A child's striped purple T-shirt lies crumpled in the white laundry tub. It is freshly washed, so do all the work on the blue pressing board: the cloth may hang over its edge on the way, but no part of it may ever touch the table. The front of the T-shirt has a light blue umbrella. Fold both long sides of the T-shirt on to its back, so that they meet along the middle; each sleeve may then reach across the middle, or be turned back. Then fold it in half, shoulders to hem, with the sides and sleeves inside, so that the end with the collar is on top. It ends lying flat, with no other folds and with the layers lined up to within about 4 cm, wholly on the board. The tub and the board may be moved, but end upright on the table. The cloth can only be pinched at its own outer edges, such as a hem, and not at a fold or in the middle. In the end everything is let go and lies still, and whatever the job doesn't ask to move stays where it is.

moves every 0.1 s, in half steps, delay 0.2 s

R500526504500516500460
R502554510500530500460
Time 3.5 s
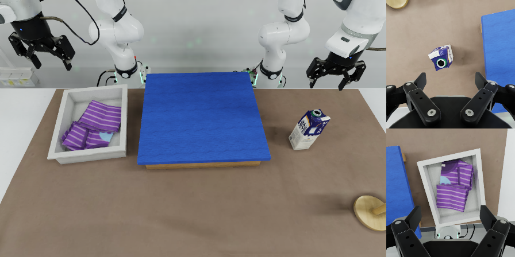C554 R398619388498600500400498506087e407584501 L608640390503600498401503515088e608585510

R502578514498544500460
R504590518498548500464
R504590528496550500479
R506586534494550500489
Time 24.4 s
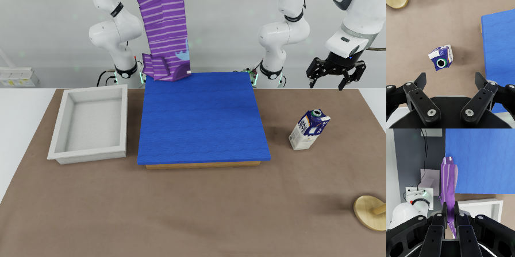C554 R478587476499600493508493401012e405587536 L608640390503600498401503515088e608585510

R522500564500502496490
R518496558
R518496556
R516494554
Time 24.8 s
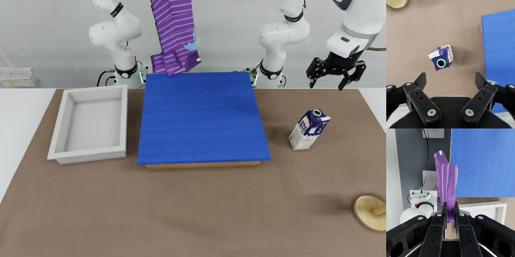C554 R484589484498600492507492401012e406587538 L608640390503600498401503515088e608585510

R514492548500500494490
R510490544500500494490
R508488542500500494490
R508488542500502494490
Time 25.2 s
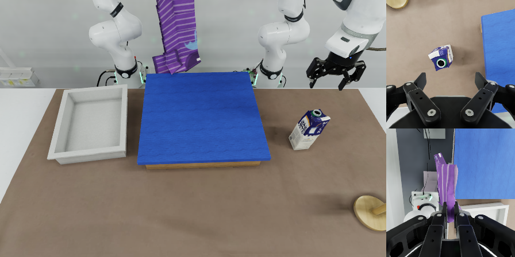C554 R487590488498600492508492401012e406587538 L608640390503600498401503515088e608585510

R508488540500502494490
R508488540500502494490
R504488534502500494490
R500488530502500494490
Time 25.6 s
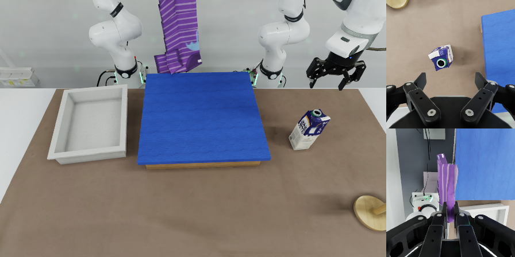C554 R488590490498600491507491401012e406587538 L608640390503600498401503515088e608585510

R498488526502500494490
R498488526502500494490
R498488526502500494490
R498488526502500494490
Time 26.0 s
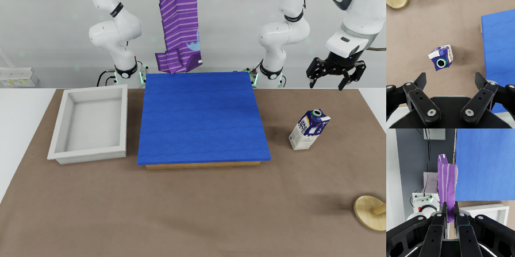C554 R489590491498600491508491401012e406587539 L608640390503600498401503515088e608585510

R494488520
R492492514
R492496508
R494500502
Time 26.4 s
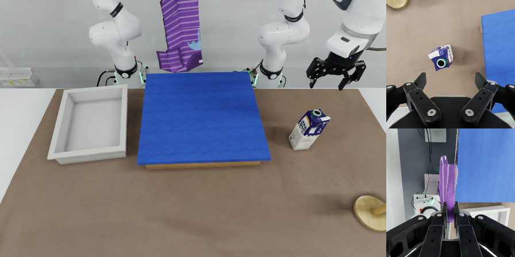C554 R489588494500600491508491401012e406587539 L608640390503600498401503515088e608585510

R496502500
R496504500
R498506500
R498504500
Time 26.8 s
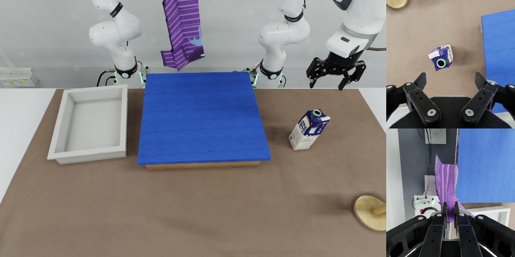C554 R489588494501600491507491401012e405588539 L608640390503600498401503515088e608585510

R498504500
hold
hold
hold
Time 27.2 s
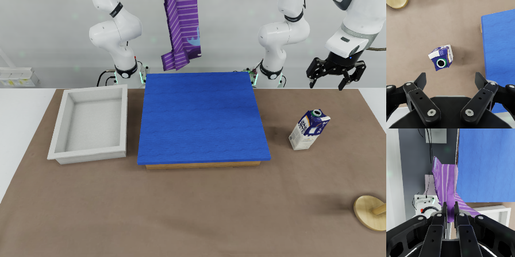C554 R488588494501600491507491401012e405588539 L608640390503600498401503515088e608585510

hold
R504500468496500500490
R506500438492500500490
R506500438492500500490
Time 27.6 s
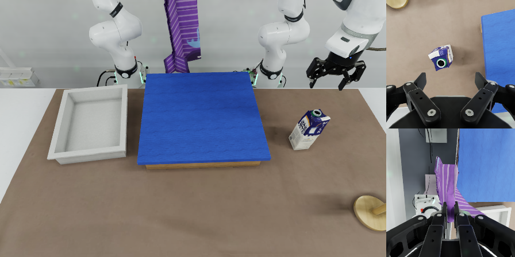C554 R488588494500600492507492401012e405587539 L608640390503600498401503515088e608585510

R510498416488498500490
R512498400486498500490
R512496412486496500490
R510502406486496500490
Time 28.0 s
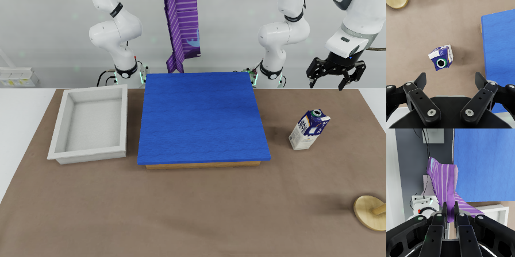C554 R488589486501599489505489401012e405587538 L608640390503600498401503515088e608585510

R510506400486496502490
R508506410486496502490
R510512406488496502490
R510518400488496502490
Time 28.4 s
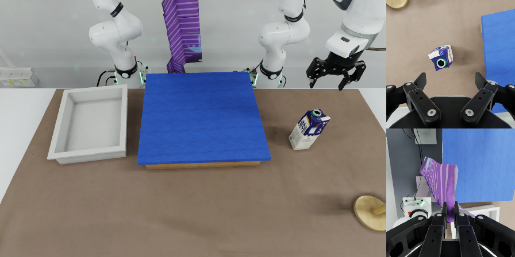C554 R489590475502599486505486401012e406586536 L608640390503600498401503515088e608585510

R508518402488496502490
R508526398490496502490
R508530396490496504490
R506532398490496504490
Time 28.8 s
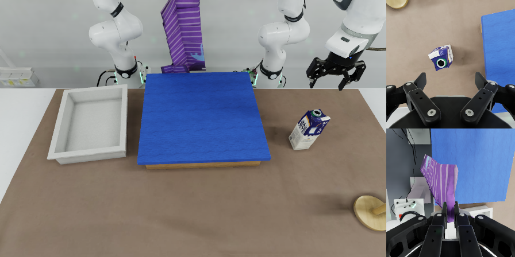C554 R491593464502599484504484401012e407586533 L608640390503600498401503515088e608585510

R508538398490494504490
R508542400492494502490
R506546398492494504490
R502532422492496504490
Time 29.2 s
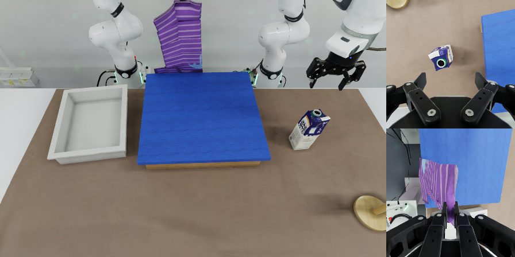C554 R492600452502598483504483402012e409585530 L608640390503600498401503515088e608585510

R504534422492496504490
R506536418492494504490
R506544408494494504490
R504536424494494504490
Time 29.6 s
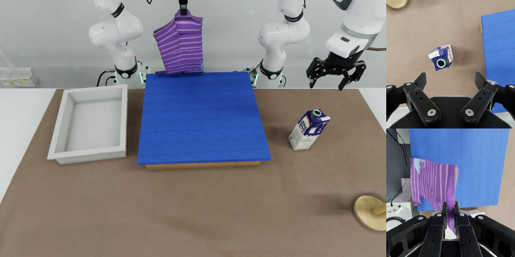C554 R492606442502598483504483402012e410584527 L608640390503600498401503515088e608585510

R504540420496494504490
R504544418496494504490
R504552410496494504490
R504540424496494504490
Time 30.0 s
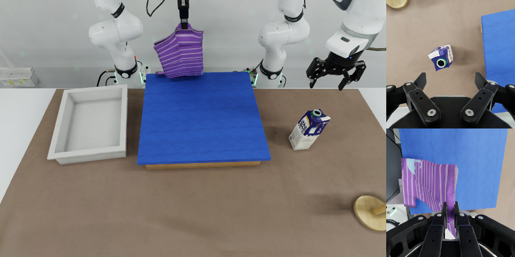C554 R493613433502599484504484401012e411584523 L608640390503600498401503515088e608585510

R504544422496494504490
R506546418496494504490
R506552410498494504490
R504542424498494504490
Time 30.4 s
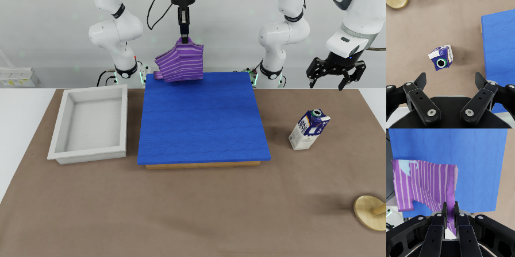C554 R493621425502599486504486401012e413584519 L608640390503600498401503515088e608585510

R506544420498494504490
R506546416498492504490
R508552408498492504490
R506540422496492504490
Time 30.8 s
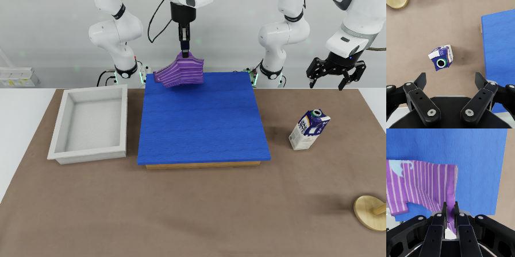C554 R494629416502599489503489401012e416584513 L608640390503600498401503515088e608585510

R508544420498492504490
R508546416498492504490
R510550408498492504490
R508538420498492504490
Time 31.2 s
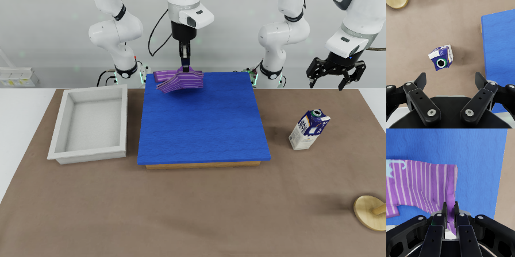C554 R494638408502600492504492400012e418584506 L608640390503600498401503515088e608585510

R510542418498492504490
R512544414498492502490
R512552406498492502490
R510540418498494502490
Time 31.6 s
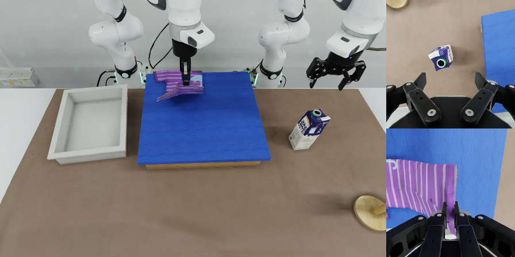C554 R494646400501600494504494400012e420586499 L608640390503600498401503515088e608585510

R510544416498494502490
R512546412498492502490
R512554406500492502490
R510542418498492502490
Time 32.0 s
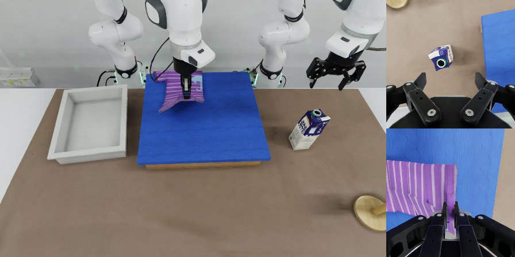C554 R495654392501600497503497400012e423588491 L608640390503600498401503515088e608585510

R510546414498492502490
R510550410498492502490
R510556404498492502490
R510542418496492502490
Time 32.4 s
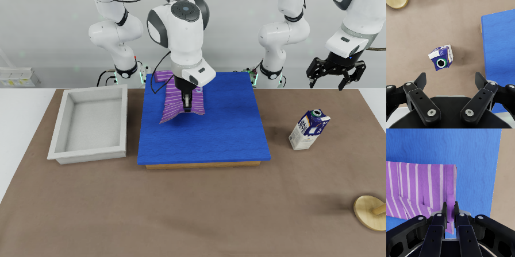C554 R495662384501600499503499400012e426592483 L608640390503600498401503515088e608585510

R512548416496492502490
R512552414496492502490
R510558408498492502490
R510568406496492500490
